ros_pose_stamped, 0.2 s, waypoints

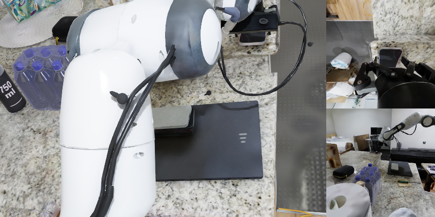R 771 -232 127, 33 -7 -94, 17 99 -1, 87. Camera -144 -184 789, 69 21 -69, 6 -97 -24
pose: {position: {x: 0.7707, y: -0.2316, z: 0.1270}, orientation: {x: 0.082, y: 0.982, z: -0.021, w: 0.171}}
gripper: {position: 0.0874}

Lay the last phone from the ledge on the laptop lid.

pose: {position: {x: 0.7832, y: -0.2340, z: 0.1258}, orientation: {x: 0.083, y: 0.979, z: -0.015, w: 0.187}}
gripper: {position: 0.0876}
